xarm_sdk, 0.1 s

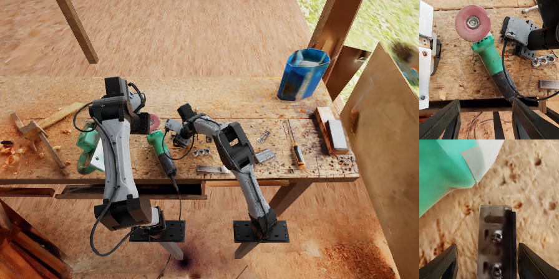R 416 157 14, 15 53 -84, 96 -28 0, 58. L 278 242 301, 46 1 -89, -1 -100 -1, 51. Camera -184 4 918, 56 0 -83, 0 -100 1
right.set_servo_cartesian([415.9, 157.3, 14.0, -179.8, -33.3, 73.5])
right.set_gripper_position(500)
left.set_servo_cartesian([277.5, 242.4, 300.9, -179.3, -27.1, -1.0])
left.set_gripper_position(441)

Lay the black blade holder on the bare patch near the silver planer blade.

right.set_servo_cartesian([416.0, 150.3, 4.2, -179.3, -31.9, 72.3])
right.set_gripper_position(148)
left.set_servo_cartesian([277.4, 242.3, 301.1, -179.3, -27.2, -1.0])
left.set_gripper_position(444)
